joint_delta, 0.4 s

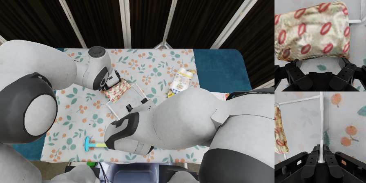R joints -1 22 49 -157 53 201 -9, 333 21 34, 25 23 -94, -68 -65 -34, 8. L joints 2 25 -10 -132 11 156 78, 510 170 11, -1 0 -100, -65 76 1, 84. Camera 151 -12 834, 37 2 -93, 6 -100 1

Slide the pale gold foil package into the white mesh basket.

R500500500500500500500492 L466461498433497532435501
